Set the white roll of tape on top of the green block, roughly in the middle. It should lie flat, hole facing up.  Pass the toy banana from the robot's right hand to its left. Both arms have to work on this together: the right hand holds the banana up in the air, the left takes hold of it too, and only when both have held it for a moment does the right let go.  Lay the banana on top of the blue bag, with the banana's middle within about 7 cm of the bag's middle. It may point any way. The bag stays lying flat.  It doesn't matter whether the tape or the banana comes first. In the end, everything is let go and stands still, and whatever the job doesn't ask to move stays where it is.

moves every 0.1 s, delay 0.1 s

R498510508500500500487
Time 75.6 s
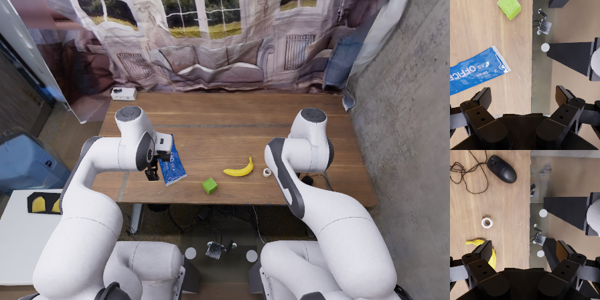C559 R565716356500600497498497400084e563630241 L439714359501600500501500400085e438630240

R496520516500500500487
R492538530500500500491
R489554540
R485567549499500500500
R483575554
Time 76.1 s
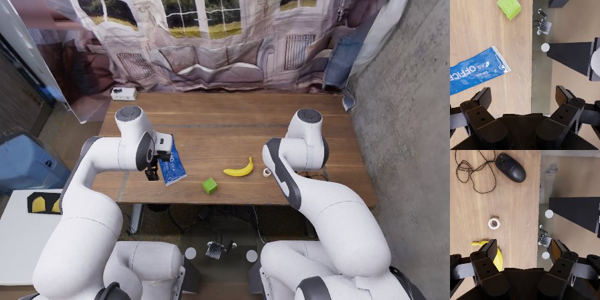C559 R565724364500600500499500400072e563627250 L439714359501600500501500400085e438630240

R481578556499501501500
R481579558
R482576553
R484574549
R487568537
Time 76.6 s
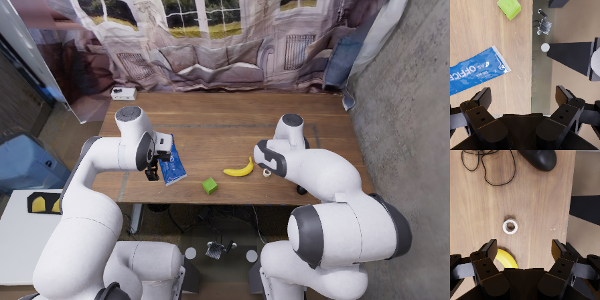C559 R560752383500600501500501400072e563623283 L439714359501600500501500400085e438630240

R489562528
R492550518
R493540512
R495526508
R495515507
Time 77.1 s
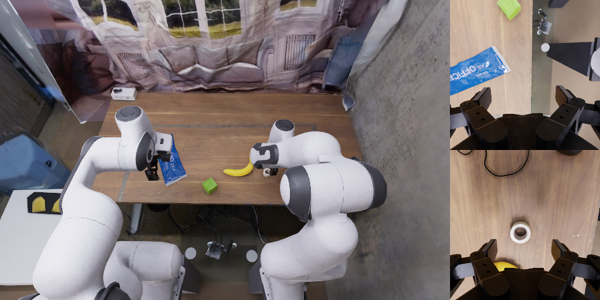C559 R559769388500600499500499400072e563627303 L439714359501600500501500400085e438630240

R495507506
R496504505
R496504504
R496504503
R496504503
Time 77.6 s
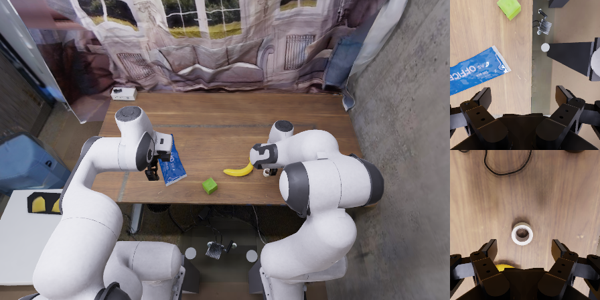C559 R559770389500600499500499400072e563628306 L439714359501600500501500400085e438630240

R496504503
R496504503
R496505503
R496505502
R497504502
R499504502
R499503502
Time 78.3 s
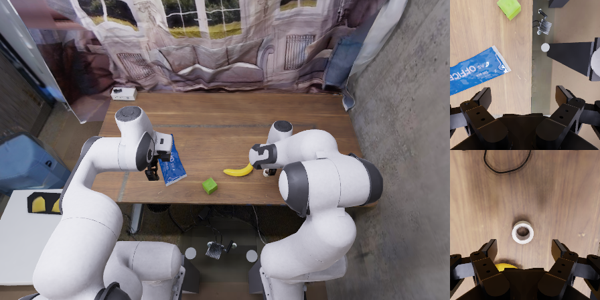C559 R558771389500600499499499400072e563628306 L439714359501600500501500400085e438630240

R499503502
R499503502
R499503502
R499503501
R500503501
R500502501
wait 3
R500513500
R500525500501500499500
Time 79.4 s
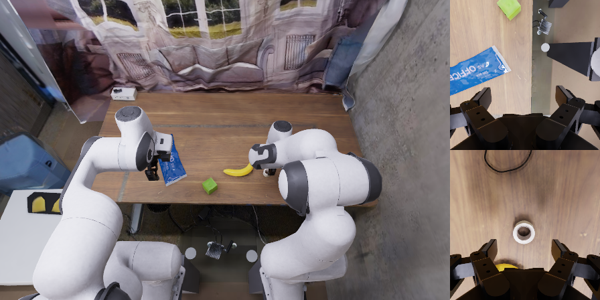C559 R558771390499600499498499400072e563629309 L439714359501600500501500400085e438630240

R500535499
R501542498
R502537498
R503530499
R503517501500500499460
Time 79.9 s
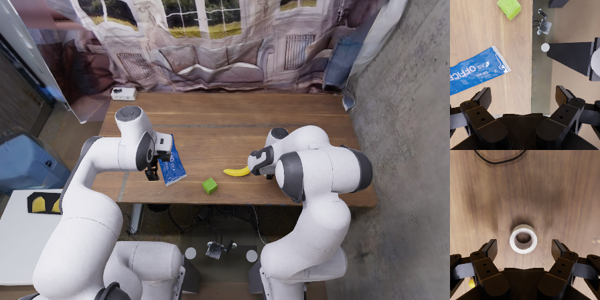C559 R557783389500600500498500400072e562632316 L439714359501600500501500400085e438630240

R503508503501500499460
R504502503501500499460
R504499502501499499460
R504499501501499499460
R504499501500499499460
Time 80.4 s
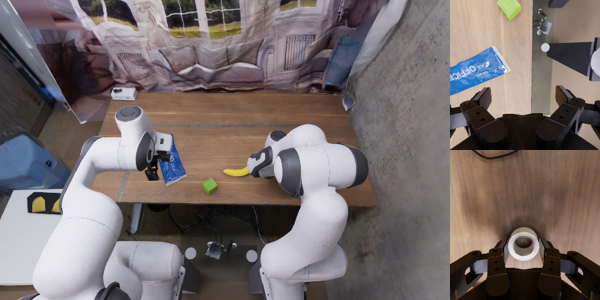C559 R557786390500600500498500400038e562635319 L439714359501600500501500400085e438630240

R504499500500499499463
R504499500500499499463
R504486500500499499463
R504473500
R501452499
R499433495
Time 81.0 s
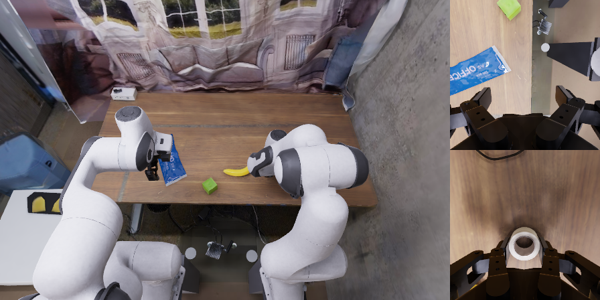C559 R557783391500600501498501400036e562633316 L439714359501600500501500400085e438630240

R485428489
R471430482
R452449473
R439468466
R432485461
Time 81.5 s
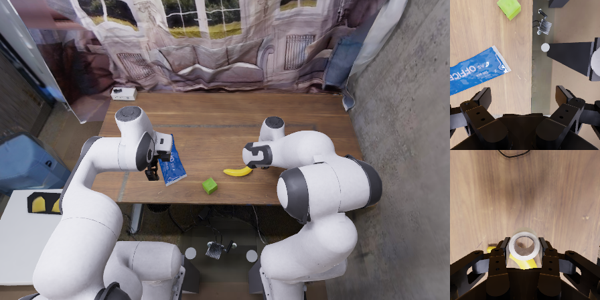C559 R547764391500600502499502400036e560627302 L439714359501600500501500400085e438630240

R431494460
R432497462
R434496465
R435495468
R436495471
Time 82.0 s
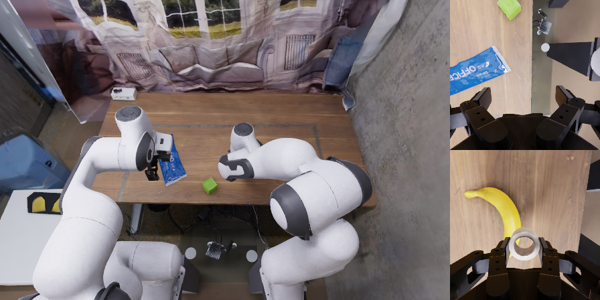C559 R514762380499600502500502400036e554626298 L439714359501600500501500400085e438630240

R438497474
R439499477498501498490
R447507482498501498490
R454513485498501497490
R470521491497501497490
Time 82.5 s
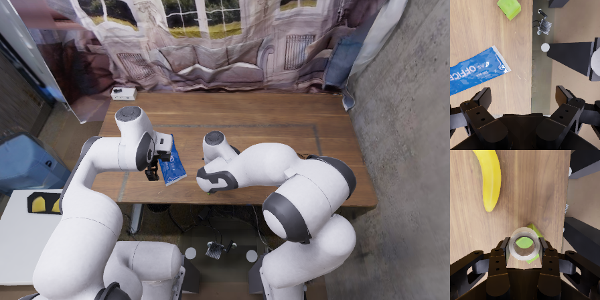C559 R491762372498600503499503400036e549627298 L439714359501600500501500400085e438630240

R483527496498500498490
R494527501
R500524504
R502515504
R503507505
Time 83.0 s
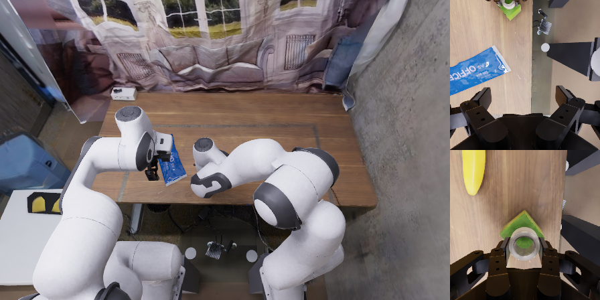C559 R484770369499600500499500400036e545630306 L439714359501600500501500400085e438630240

R503501505
R503498505
R503498504
R504499504
R504499503
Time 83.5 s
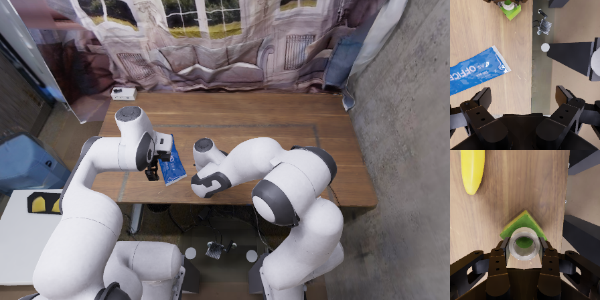C559 R484771369499600500499500400036e545631308 L439714359501600500501500400085e438630240

R503499502
R503499502
R503499501
R503499501
R503499501
R503499501
R503499501
R503499501
R502499501
hold
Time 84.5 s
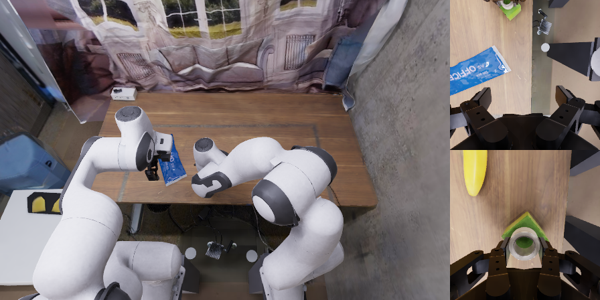C559 R485771370500600501499501400036e545631308 L439714359501600500501500400085e438630240

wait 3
R499503499
R497508499
R496511499
R495514499
R496512500
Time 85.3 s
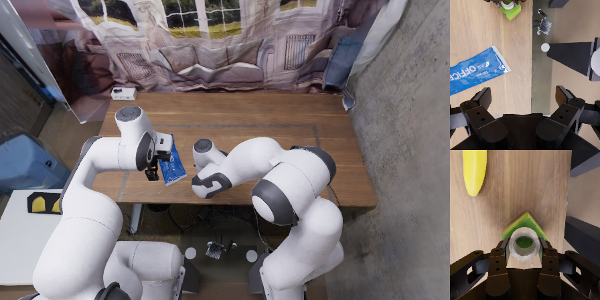C559 R484773370501600501499501400036e544631308 L439714359501600500501500400085e438630240

R496509501
R497506502499500500536
R497505502499500500536
R497505501499500500536
R498504501499500500528
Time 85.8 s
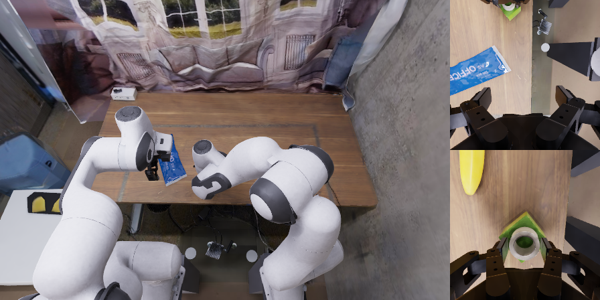C559 R484774370501600501499501400053e544632309 L439714359501600500501500400085e438630240

R498490501499500500519
R499475501499500500510
R506459504499499501500
R514446505498498501500
R534453513496491505500
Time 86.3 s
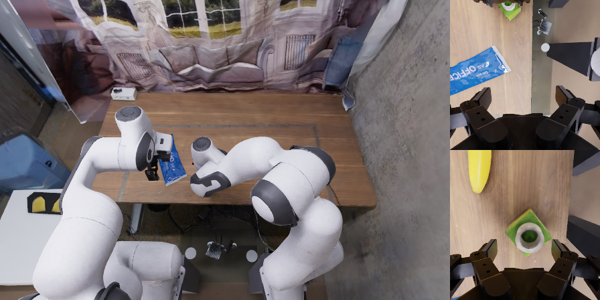C559 R483769372500600502499502400072e545631307 L439714359501600500501500400085e438630240

R551464520495485508500
R565482525493478512500
R557495518493480510500
R558502518492477512500
R539503509493481510500
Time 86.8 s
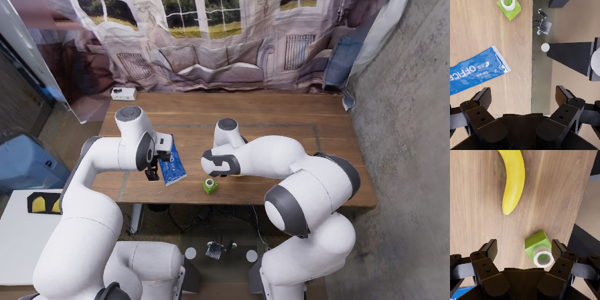C559 R501758382490600497517499401072e552627300 L439714359501600500501500400085e438630240

R543502515493477514500
R530501511494481512500
R541502521492476515500
R548503528492474517500
R556505536491472519500
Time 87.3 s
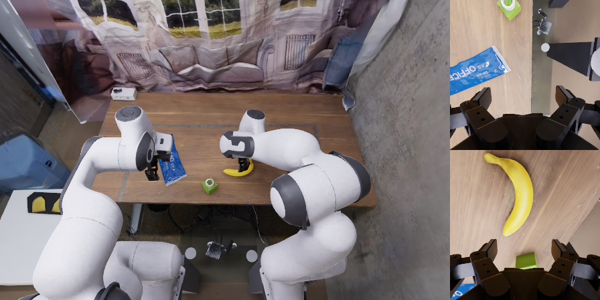C559 R521758388480597486545496411072e558628305 L439714359501600500501500400085e438630240

R553511536492477517500
R544516533494483514500
R521528520495489511500
R502536508496492508500
R488536499497495506500
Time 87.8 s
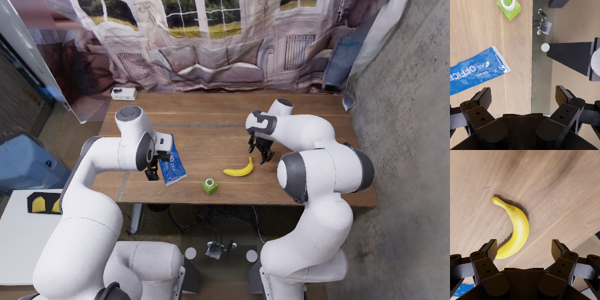C559 R541763398473593477560497420072e563633316 L439714359501600500501500400085e438630240

R483532496499496506500
R485520499500497505500
R487510501501498505500
R490503502501499505500
R491499504502499505500
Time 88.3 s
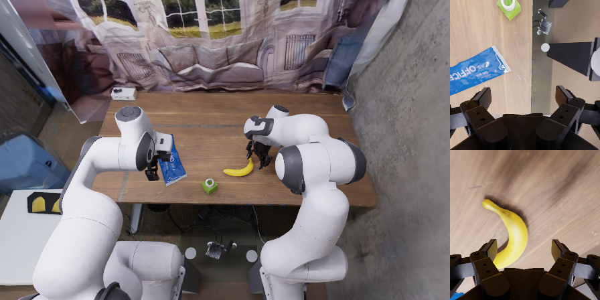C559 R539773396473592472563495422072e564637323 L439714359501600500501500400085e438630240

R491499504502499505500
R491499503502499505500
R491499503502499505500
R491500502501499505500
R491500502501499505500
R491500502501499505500
R491500502501499505500
R491500502501499505500
R493500502501500504500
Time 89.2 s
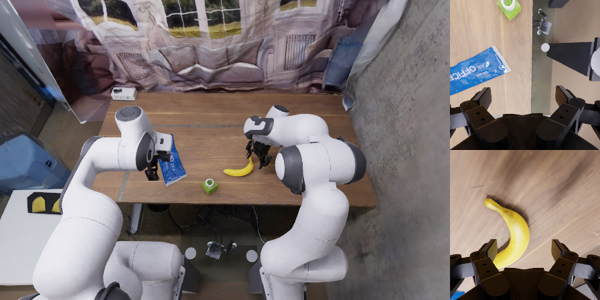C559 R538773396472592473563497423072e564637323 L439714359501600500501500400085e438630240

R496500502
R499501502
hold
hold
R497512498
R493523495
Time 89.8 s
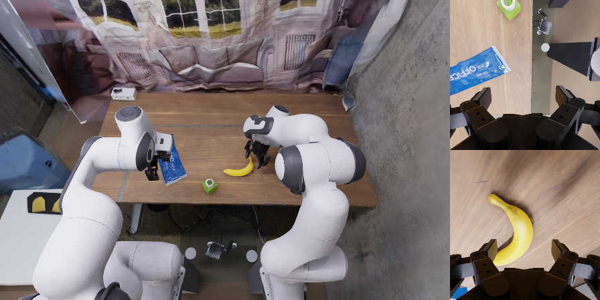C559 R537773397470592474563499423072e564638324 L439714359501600500501500400085e438630240

R491533491500499502500
R489538488
R491533488
R493526490
R496515494501500500460
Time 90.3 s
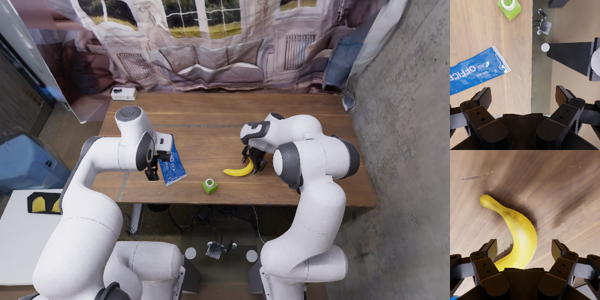C559 R533783394468591473564500423072e563641328 L439714359501600500501500400085e438630240

R498507496501500500460
R500501497501500500460
R500499497501500500460
R500499497501500500460
R500499497501500500460
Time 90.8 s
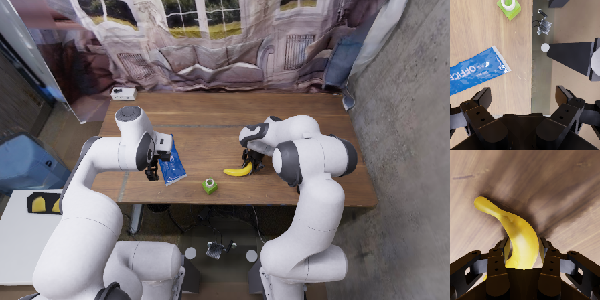C559 R532786394468591473564500423036e563643330 L439714359501600500501500400085e438630240

R500499496501500500467
R500499496501500500468
R501486496500500500469 L508502509500501498487
R501473496 L516504519500502496487
R498450497 L530507536499504492491
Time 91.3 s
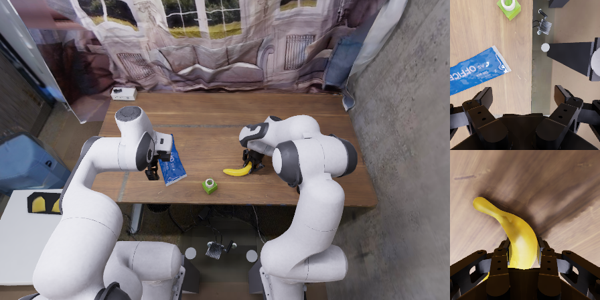C559 R532786394468591474564501423031e563642329 L440714359501600500501500400077e438630242

R494430496 L542511550499506487500
R480418497 L551515563497508483500
R468415499 L554519570496510479500
R454428501 L554522574496511478500
R445443502498501498490 L554523576496511478500
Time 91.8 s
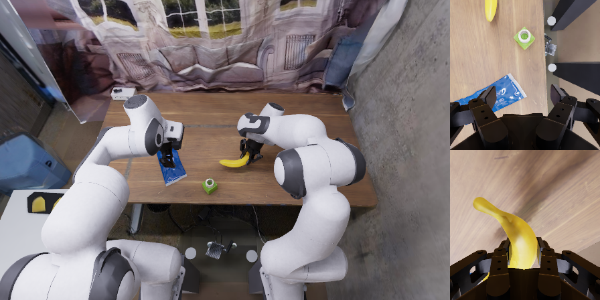C559 R526764397467591476565503424031e562635320 L456716374519598500493501400072e436624258

R446461502497501498490 L551528570497509482500
R450474502497501498490 L549532563498508485500
R463483502496502498490 L541537547499506490500
R473488502496502498490 L534539534499504494500
R486494501496501498490 L524535521500502497500
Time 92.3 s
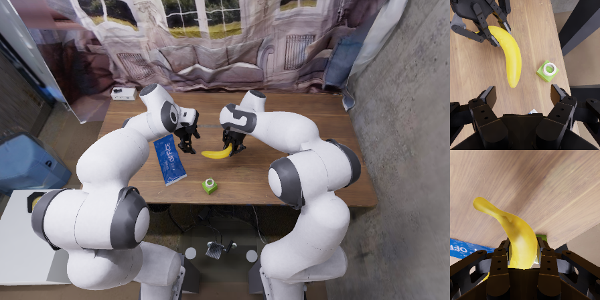C559 R505750400466591477565505424031e557632315 L475728394539592493484499401072e440623287

R495497501496501498490 L518529513
R501499499496501497490 L512518508
R502499499496501497490 L507509506
R503498498496501497490 L505504506
R503498498496501497490 L504502505
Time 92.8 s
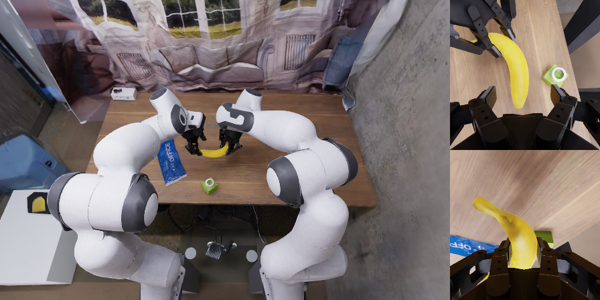C559 R503750401466591477564505424031e556633316 L479735396539592492483498401072e442624294

R503498498496501497490 L504502505
R503498498497501497490 L504502505
R504498497497501497490 L504502505
R504498497497501497490 L504502505
R504498497497501497490 L503502504
R504498497497500497490 L503503503
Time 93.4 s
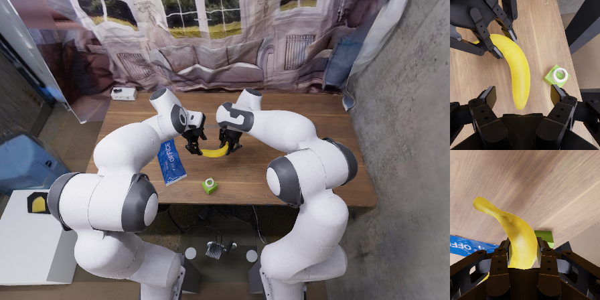C559 R503750401466591477564504423031e556633316 L479734397540591493483500401072e442624294

R504498497497500497490 L502503502
R504498498497500497490 L501502502
R504498499498500497490 L501501502
R504498499498500497490
R504499499498500497490
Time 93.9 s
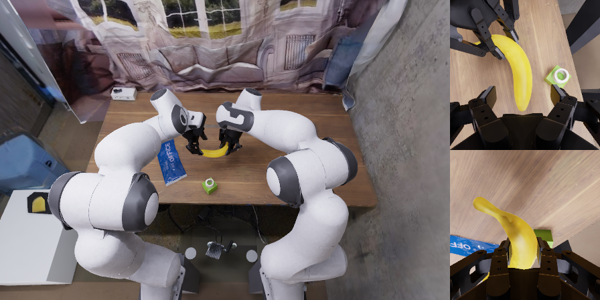C559 R502749400466591476564503423031e556633316 L480735397540591493483500402072e442624295

R504499499498500497490
R504499499498500498490
R504499499498500498490
R504499499498500498490
R504499499498500498490
R504499499498500498490
R504499500
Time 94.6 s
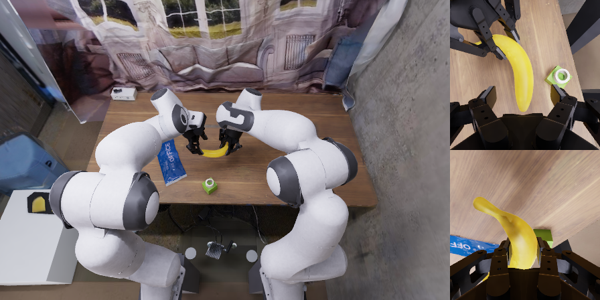C559 R503749400466591475564503423031e556633316 L480735397540591493483500402072e442625295

R503500500
hold
hold
hold
L503512499
L506523498
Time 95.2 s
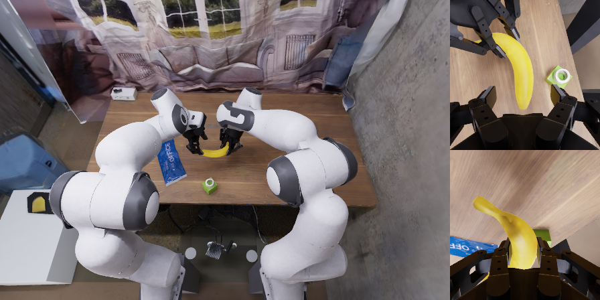C559 R504749400467591474564501423031e557633317 L480735398540591493483500402072e443625297

L509534497499501500500
L511541495
L510536494
L508529495
L505517496500501500460
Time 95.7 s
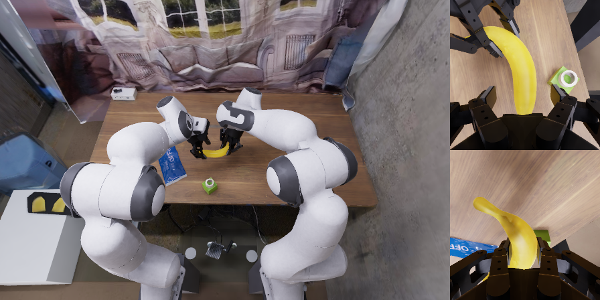C559 R504749400468591474564501423031e556633317 L483746397540591492482499402072e444626301

L503508497501501500460
L501502497501500500460
L501500497501500500460
L501500496500500500460
L501500495500500500460
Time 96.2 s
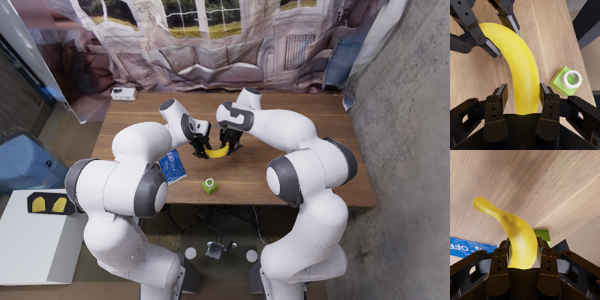C559 R504749400468591474564501423031e556633317 L484749397540591492481499402039e445627304

R498499498 L500499496500500500466
R498499498 L500499496500500500469
R498499498 L500499496500500500470
R498499498 L500499496500500500470
R498499498 L500499496
R498499498 L500499496
R498499498 L500499496
R498499498 L500499497
R499499499 L501499497
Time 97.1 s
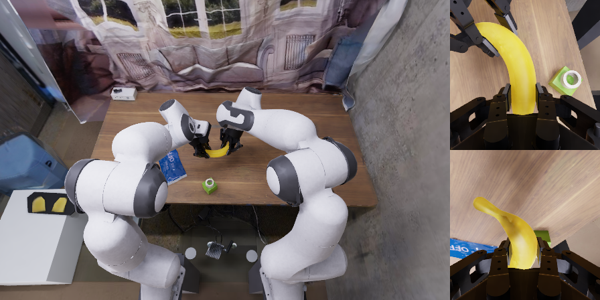C559 R504749400468591474564500423031e556634317 L484750397540591492481499402030e445627304

L501499498
L502499498
L502499498
L502499498
L502499498
L502499499
L502499499
L502499499
L502499499
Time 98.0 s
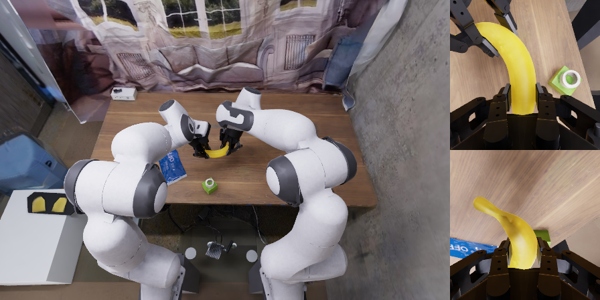C559 R504749400468591474564500423031e556634317 L484749397540591492482500402030e445627303

L502499499
L502499499
L502499499
L502499499
L502499498
L501500498
L501500498
L501500498
L501500498
L501500498
hold
R499499500500500500540
R499499500500500500540
R499499500500500500540
R499499500500500500532
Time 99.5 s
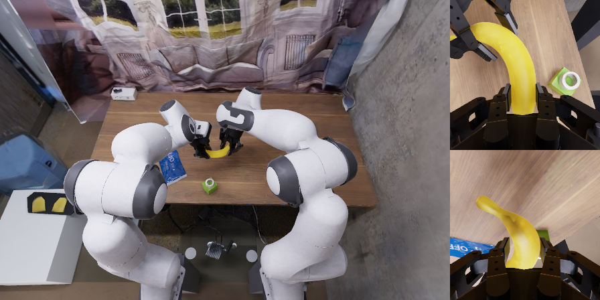C559 R503749400468591474564501423048e556633316 L486749396540591492480500402030e445627303

R504488504500500500524 L496501502
R510478508500501499515 L494500503
R522466510500501499506 L480502504
R532458511 L466504505
R547464506 L442507506500494500490
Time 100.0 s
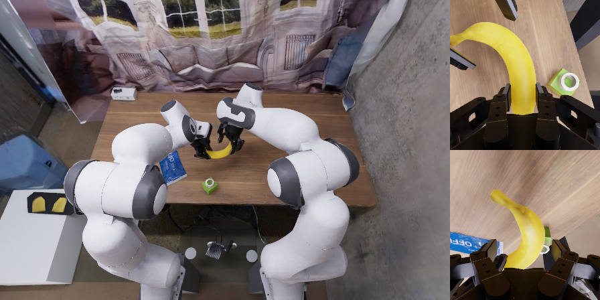C559 R504743402467591475564502423072e557632315 L485749396540591492481500402030e445627303

R557472501 L424509506500490500490
R559485496 L413511506500479500490
R556494492 L410511506500469500490
R546500489 L415510506501461500490
R538502488499499497500 L419509506501456500490
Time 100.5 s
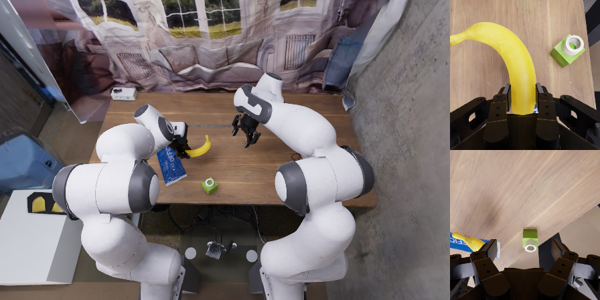C559 R521733403466591476563503422072e561629309 L457753399541591501504499400030e440627303

R526503490499499497500 L422515505500455500490
R517503492499499497500 L422521506500454501490
R512503493499499497500 L433537505500464501490
R511503494499499497500 L443551505499473501490
R511503495499499497500 L461561506499485502490
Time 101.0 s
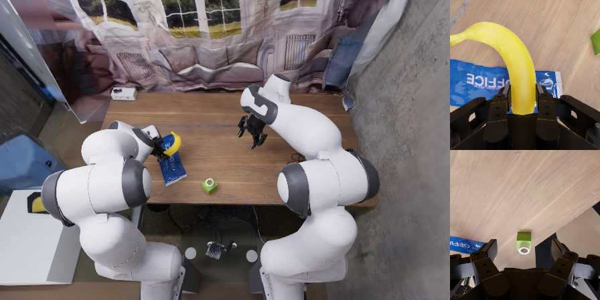C559 R526732401465591476563503423072e562628307 L430760401537590522553499416030e436627304

R510503495499499497500 L473566507499493503490
R510503495499499497500 L483560510499497503490
R510503495499499497500 L488553513
R510503495499499497500 L489541514
R510503496499499497500 L489531514
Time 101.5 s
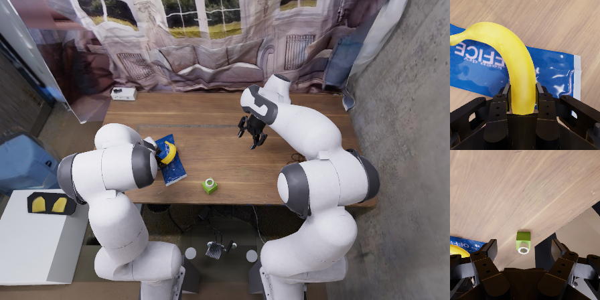C559 R527733401466591475563503423072e562628306 L424779399534591524562497421030e435634317

R509502498 L488520513
R506501499 L488513512
R503500500 L488507511502500502540
R502500500 L489505510502500502540
R502500500 L489505509501500502540
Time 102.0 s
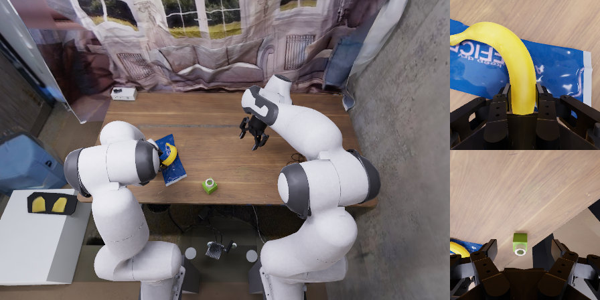C559 R528733400467591474564501423072e562628306 L424784400534591524561498421034e435637322

R502500500 L490505509501500502534
R502501500 L487495505501500502526
L484484502501500502518
L479468497501500502510
L476454492
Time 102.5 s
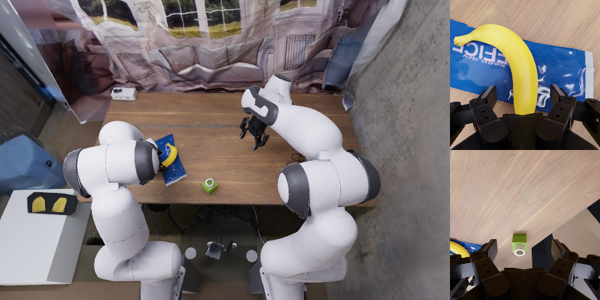C559 R529733400468591474564501423072e562628306 L423782401533591525561499421072e434636321

L478449488
L482449485
L487458485
L490468486
L493481488
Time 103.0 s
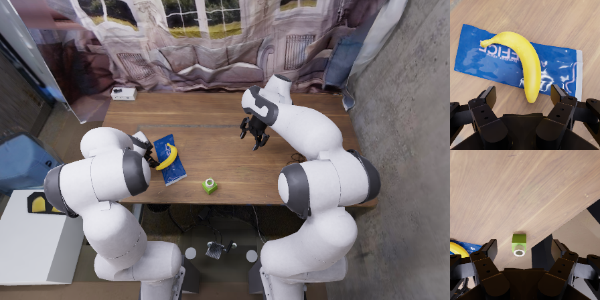C559 R529733400468591474564501423072e562628306 L416766399532591527561501421073e433629308

L494491491
L495498494
L495501495
L495501497
L494501497
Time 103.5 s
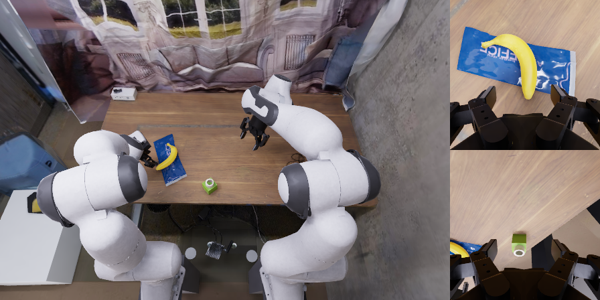C559 R529733400468591474564501423072e562628306 L416762397533591527561501421073e433627304

L494500498
L494500498
L494500498
L494500498
L494500498
L495500499
L496499500
L497499502
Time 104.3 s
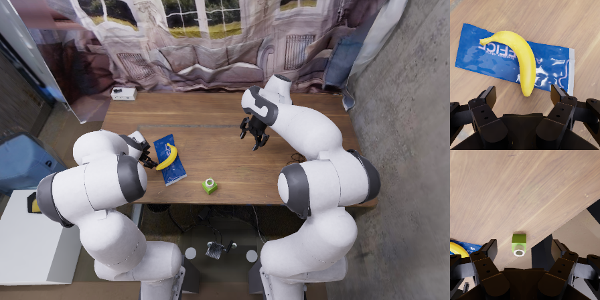C559 R529733400468591474564501423072e562628306 L415762396532591525561500421073e433627304

L498499502
L499499503
L499499503
L499499503
L499499503
L499499503
L499499503
L499499502
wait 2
